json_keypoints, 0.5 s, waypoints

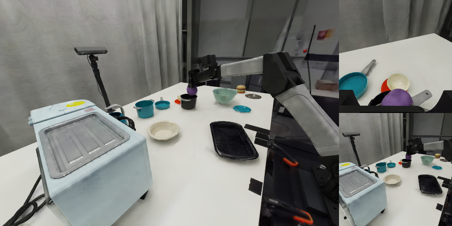R 599 -340 151, 83 -45 -33, -48 -88 1, 44. Camera 265 423 388, 50 -73 -46, -84 -54 -5
{"arm": {"points": [499.5, -286.0, 190.7, 614.1, -312.3, 150.7, 583.4, -368.6, 151.1]}}

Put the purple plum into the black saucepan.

{"arm": {"points": [518.1, -288.2, 186.0, 631.9, -317.2, 148.2, 604.2, -368.2, 148.1]}}
